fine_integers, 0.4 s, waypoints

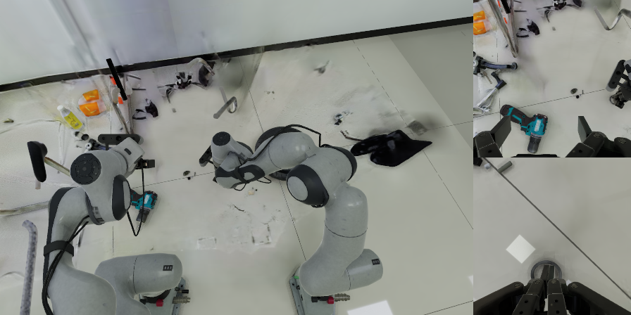R 467 65 22, 1 0 -100, 85 -53 1, 3. L 353 356 392, 50 -1 -87, 0 -100 1, 87. Camera -99 34 1256, 48 -3 -88, -1 -100 2
46695,6547,2169,27411,15174,111,295,35322,35564,39178,30287,64,8084,8735

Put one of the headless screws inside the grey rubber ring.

46604,6634,2246,27585,15072,-41,32,35321,35565,39181,30287,64,8085,8742
